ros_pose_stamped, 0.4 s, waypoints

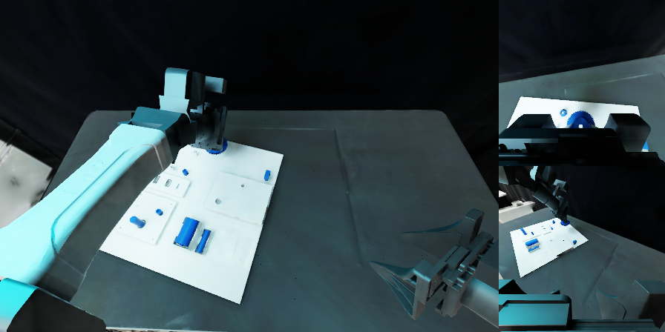R 298 -198 161, 69 49 -53, 58 -81 0, 73. L 573 132 83, 67 -14 -73, -21 -98 0, 30. Camera 238 19 530, 51 4 -86, 3 -100 -3
right_pose: {position: {x: 0.2977, y: -0.1976, z: 0.1614}, orientation: {x: -0.833, y: -0.268, z: -0.461, w: 0.149}}
right_gripper: {position: 0.0733}
left_pose: {position: {x: 0.5732, y: 0.1320, z: 0.0829}, orientation: {x: 0.924, y: -0.097, z: 0.369, w: 0.038}}
left_gripper: {position: 0.0299}

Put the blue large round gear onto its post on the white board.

right_pose: {position: {x: 0.2977, y: -0.1975, z: 0.1614}, orientation: {x: -0.832, y: -0.268, z: -0.462, w: 0.149}}
left_pose: {position: {x: 0.5709, y: 0.1872, z: 0.0950}, orientation: {x: 0.925, y: -0.063, z: 0.375, w: 0.026}}
left_gripper: {position: 0.0000}
